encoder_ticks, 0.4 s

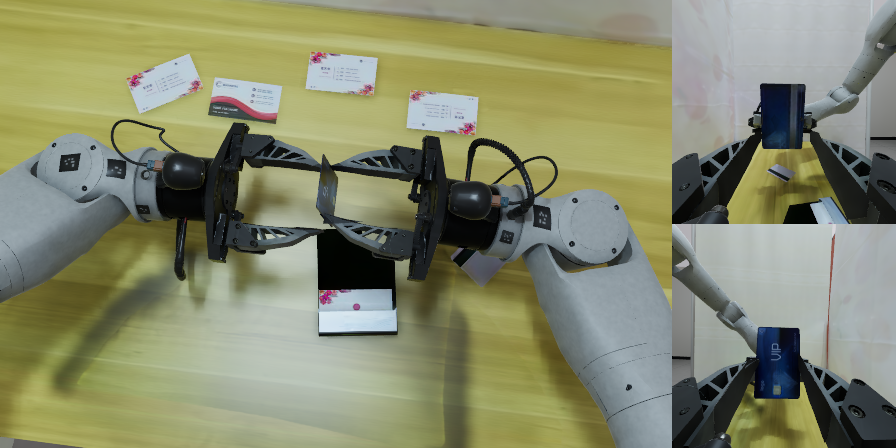R joints -72 -56 53 -76 48 -22 73, 365 0 200, -1 98 18, 100 0 2, 53. L joints 56 -48 -19 -69 -70 -37 -68, 364 17 177, 0 -98 18, -100 1 0, 67. Camera 154 -29 967, 23 3 -97, 12 -99 0
1224,1411,2647,1188,2598,1798,2873,53,2682,1506,1828,1262,1255,1630,1274,67

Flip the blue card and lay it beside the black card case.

1217,1488,2634,1110,2510,1854,2818,49,2694,1620,1837,1164,1307,1659,1360,51
